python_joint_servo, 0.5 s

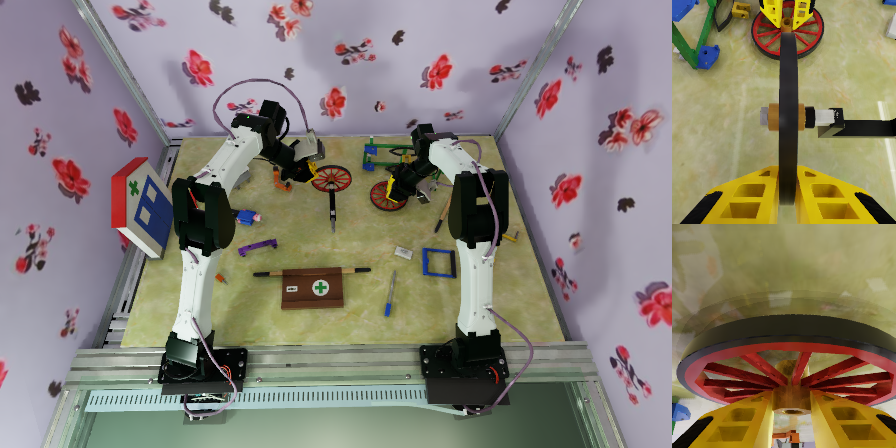R joints 7 138 114 -60 -29 106, 477 -177 33, 4 49 -87, -99 15 4, 21. L joints -18 139 131 -65 42 66, 474 49 132, 1 -70 -71, -100 -2 1, 8. Camera -106 -5 847, 50 -1 -86, -1 -100 0
right.servo_j([0.126, 2.416, 1.987, -1.044, -0.502, 1.850])
right.gripper.move(0.021)
left.servo_j([-0.314, 2.421, 2.279, -1.134, 0.733, 1.143])
left.gripper.move(0.008)

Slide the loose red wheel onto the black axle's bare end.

right.servo_j([0.296, 1.840, 1.576, -1.034, -0.198, 1.635])
right.gripper.move(0.000)
left.gripper.move(0.000)
